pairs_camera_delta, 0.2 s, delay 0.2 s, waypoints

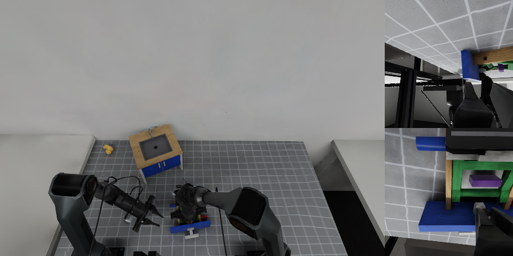R -12 387 851, 3 73 68, 99 -13 10, 11. L -138 380 829, 79 56 26, 37 -77 51, 26. Camera 965, 0 -63 -78

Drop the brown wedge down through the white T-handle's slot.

R: position x=+0 y=+2 z=+2 rotation rx=+0.2 ry=-0.5 rz=-0.1 grip=+17 | L: position x=+1 y=+0 z=+0 rotation rx=-0.5 ry=+0.1 rz=+0.2 grip=-1
